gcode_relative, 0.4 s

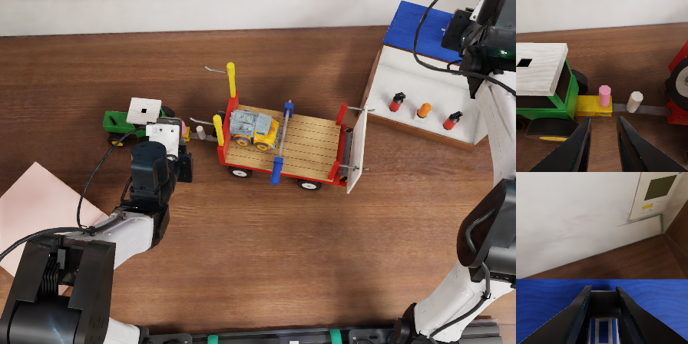R 550 -393 259, 78 -32 -54, -38 -93 0, 24. L 408 181 91, 86 -11 -50, -12 -99 0, 26. Camera 23 28 898, 36 -2 -93, -4 -100 0

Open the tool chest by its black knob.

T1 G91 G1 X27.5 Y-11.1 Z5.7 A-0.3 B-0.6 C-0.1 S20.8
T2 G91 G1 X0.0 Y0.0 Z0.0 A0.0 B0.0 C0.0 S26.0
